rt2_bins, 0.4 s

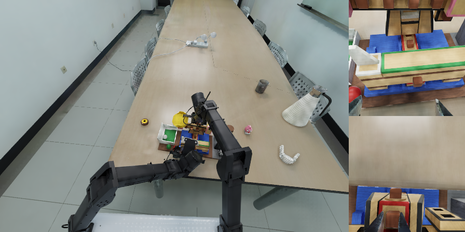R 502 -206 163, 48 -7 -87, -14 -99 0, 13. L 348 -153 107, 83 -23 -50, -28 -96 -4, 69. Camera -64 -69 820, 67 0 -74, 2 -100 2

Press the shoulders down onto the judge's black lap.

0 126 128 126 128 128 128 255 128 128 128 128 128 128 51
